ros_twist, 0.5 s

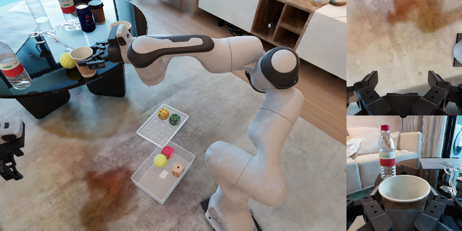R 568 21 495, 40 91 -13, 91 -41 0, 75. L 326 322 306, -1 0 -100, -100 2 1, 85. Camera -200 -7 973, 60 -26 -76, -40 -92 0

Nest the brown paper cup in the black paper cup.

right_twist: {linear: {x: 0.001, y: -0.002, z: 0.114}, angular: {x: 0.08, y: -0.05, z: -0.01}}
right_gripper: {position: 0.075}
left_twist: {linear: {x: 0.000, y: 0.000, z: 0.000}, angular: {x: 0.00, y: 0.00, z: 0.00}}
left_gripper: {position: 0.085}
